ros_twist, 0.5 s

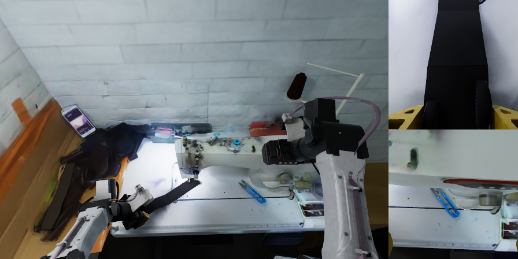R 279 -279 310, 48 2 -88, 4 -100 0, 94. L 228 199 48, 36 -43 -83, -80 -59 -3, 46. Camera -85 0 821, 68 -1 -73, -3 -100 -1

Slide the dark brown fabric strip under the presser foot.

right_twist: {linear: {x: 0.000, y: 0.000, z: 0.000}, angular: {x: 0.00, y: 0.00, z: 0.00}}
right_gripper: {position: 0.094}
left_twist: {linear: {x: -0.062, y: -0.097, z: -0.001}, angular: {x: 0.04, y: 0.00, z: 0.50}}
left_gripper: {position: 0.043}
